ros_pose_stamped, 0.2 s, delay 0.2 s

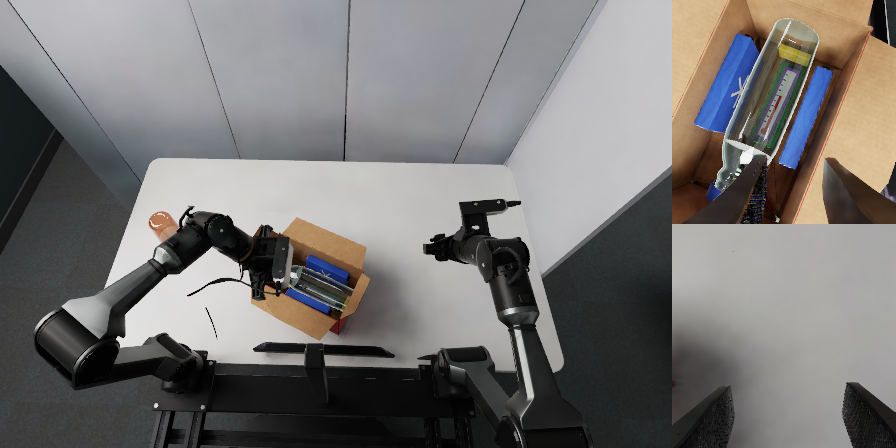R 228 -290 263, 55 3 -83, 7 -100 1, 60. L 176 82 208, 2 -47 -88, -100 -3 -1, 29. Camera -158 -40 978, 51 1 -86, 2 -100 0
right_pose: {position: {x: 0.2276, y: -0.2902, z: 0.2631}, orientation: {x: -0.957, y: -0.034, z: -0.288, w: 0.005}}
right_gripper: {position: 0.0596}
left_pose: {position: {x: 0.1760, y: 0.0817, z: 0.2082}, orientation: {x: 0.694, y: -0.678, z: 0.174, w: 0.166}}
left_gripper: {position: 0.0286}

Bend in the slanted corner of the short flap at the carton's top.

right_pose: {position: {x: 0.2276, y: -0.2903, z: 0.2631}, orientation: {x: -0.957, y: -0.034, z: -0.288, w: 0.005}}
right_gripper: {position: 0.0600}
left_pose: {position: {x: 0.1927, y: 0.1065, z: 0.2441}, orientation: {x: 0.800, y: -0.541, z: 0.227, w: 0.125}}
left_gripper: {position: 0.0291}
